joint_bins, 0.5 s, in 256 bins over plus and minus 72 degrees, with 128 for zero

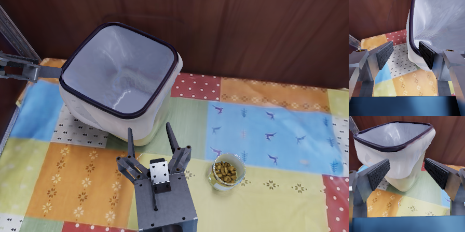R joints 126 -104 -135 -81 -24 66 46, 577 44 250, 89 16 -44, 14 -99 -7, 70. L joints -136 -83 117 -82 -30 85 -4, 708 259 295, 47 -31 -82, -45 -89 7, 52. Camera 389 9 721, 42 -4 -91, -5 -100 2

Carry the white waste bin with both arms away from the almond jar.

127 132 119 129 122 117 133 195 128 125 129 133 129 122 130 145
